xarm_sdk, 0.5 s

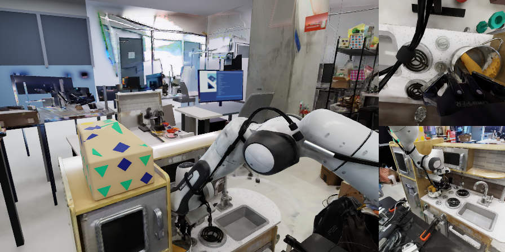R 670 141 136, 0 0 -100, -14 99 0, 27. Camera -21 553 864, 82 -51 -27, -53 -85 0
arm.set_servo_cartesian([670.4, 141.2, 136.1, -179.9, -0.2, -171.7])
arm.set_gripper_position(259)

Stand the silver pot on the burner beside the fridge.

arm.set_servo_cartesian([669.3, 137.4, 168.5, -180.9, 0.1, -171.7])
arm.set_gripper_position(251)
